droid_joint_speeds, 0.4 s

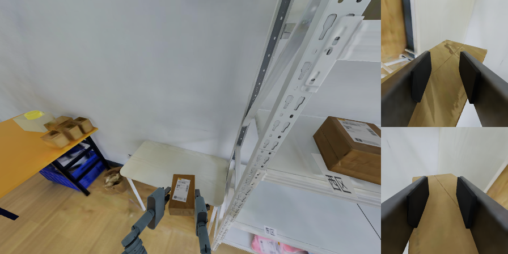R joints 114 -95 -136 -68 106 -40 0, 530 -48 116, 94 7 -34, -34 1 -94, 37. L joints -91 -87 136 -103 44 38 -141, 539 115 120, 79 -32 -52, 54 -3 84, 38. Base. Camera 168 -1 883, 80 -1 -61, 0 -100 1

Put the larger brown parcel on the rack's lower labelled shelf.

[-0.09, 0.00, -0.05, -0.06, -0.06, -0.06, 0.04, 0.59, 0.12, 0.04, 0.01, -0.12, 0.07, 0.01, 0.00, 0.59, 0.000, 0.000, 0.000]
